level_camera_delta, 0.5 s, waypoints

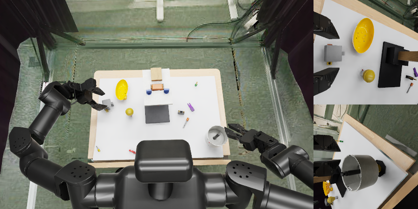R 365 1145 284, -42 72 55, -79 1 -61, 20. L -285 1233 462, 50 86 12, 23 0 -97, 70. Camera 1334, 1 94 34, 100 -1 0

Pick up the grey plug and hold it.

R500500500500500500501 L513548502500500502501
